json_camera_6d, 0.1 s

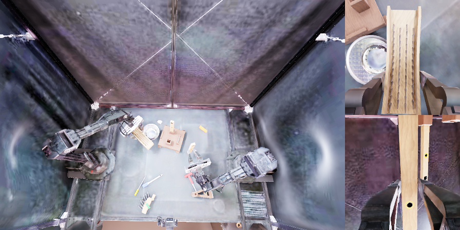R 112 214 988, -31 -75 59, -95 27 -16, 22. L -214 126 1059, 19 55 81, -66 68 -30, 50. Camera 1142, 1 -42 -91
{"right": {"position": [0.112, 0.214, 0.988], "rotation": [0.044, 0.606, 0.794, -0.949, 0.274, -0.157], "gripper": 0.022}, "left": {"position": [-0.214, 0.126, 1.059], "rotation": [0.724, 0.481, -0.494, -0.663, 0.684, -0.305], "gripper": 0.050}}

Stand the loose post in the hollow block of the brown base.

{"right": {"position": [0.112, 0.214, 0.988], "rotation": [0.043, 0.606, 0.794, -0.949, 0.273, -0.157], "gripper": 0.009}, "left": {"position": [-0.174, 0.114, 1.040], "rotation": [0.790, 0.428, -0.440, -0.574, 0.767, -0.286], "gripper": 0.038}}
